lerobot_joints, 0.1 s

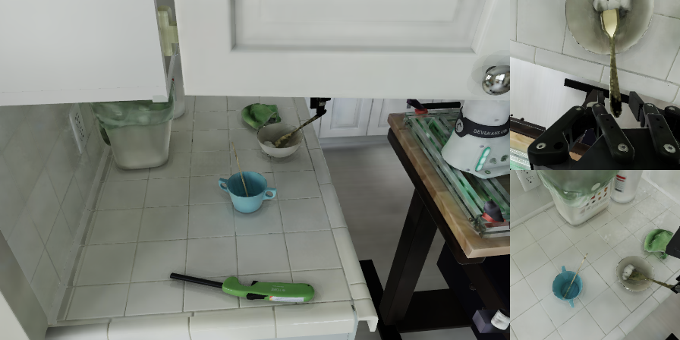R joints 24 -4 -47 -148 12 141 136, 409 -135 120, 2 18 -98, 21 -96 -17, 38. Camera 695 904 740, -8 -78 -62, -99 11 0
{"j1.pos": 24.2, "j2.pos": -4.2, "j3.pos": -46.7, "j4.pos": -147.7, "j5.pos": 11.6, "j6.pos": 141.4, "j7.pos": 136.4, "grip.pos": 43}

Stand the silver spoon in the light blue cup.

{"j1.pos": 25.5, "j2.pos": 1.2, "j3.pos": -46.5, "j4.pos": -147.8, "j5.pos": 17.3, "j6.pos": 144.3, "j7.pos": 130.7, "grip.pos": 43}
